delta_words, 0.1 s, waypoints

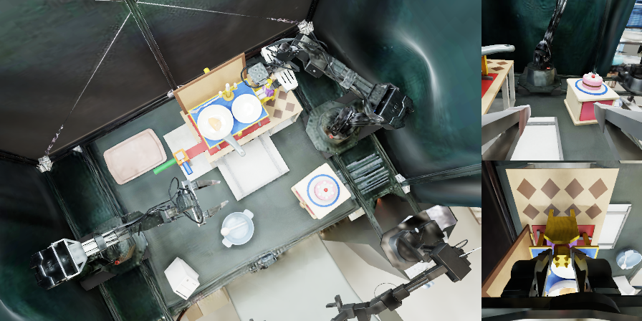R 95 1151 410, -30 94 -18, 50 0 -87, 24. L -59 1204 62, 93 10 36, 37 -10 -92, 62. Camera 1459, 0 99 14, 100 0 0

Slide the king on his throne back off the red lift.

R right 13 down 3 away 3 ccw 1 close 10 L right 0
